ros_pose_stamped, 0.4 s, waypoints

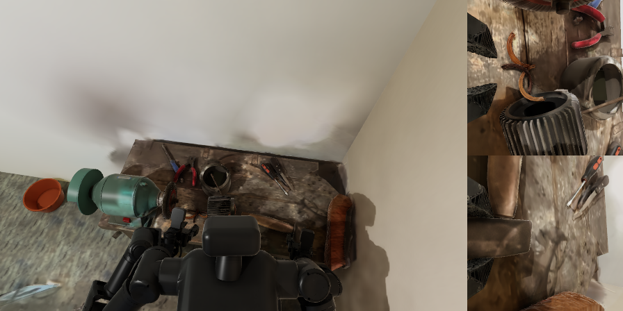R 249 -293 33, 70 -15 -70, -22 -98 -1, 47. L 270 189 89, 59 -15 -79, -23 -97 0, 35. Camera -141 -29 1297, 54 3 -84, 3 -100 -1
right_pose: {position: {x: 0.2486, y: -0.2931, z: 0.0333}, orientation: {x: 0.915, y: -0.103, z: 0.388, w: 0.037}}
right_gripper: {position: 0.0472}
left_pose: {position: {x: 0.2697, y: 0.1894, z: 0.0889}, orientation: {x: 0.940, y: -0.111, z: 0.321, w: 0.040}}
left_gripper: {position: 0.0349}

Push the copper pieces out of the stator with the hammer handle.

right_pose: {position: {x: 0.2465, y: -0.2922, z: 0.0225}, orientation: {x: 0.916, y: -0.098, z: 0.387, w: 0.038}}
right_gripper: {position: 0.0647}
left_pose: {position: {x: 0.2696, y: 0.1891, z: 0.0887}, orientation: {x: 0.940, y: -0.111, z: 0.320, w: 0.041}}
left_gripper: {position: 0.0342}
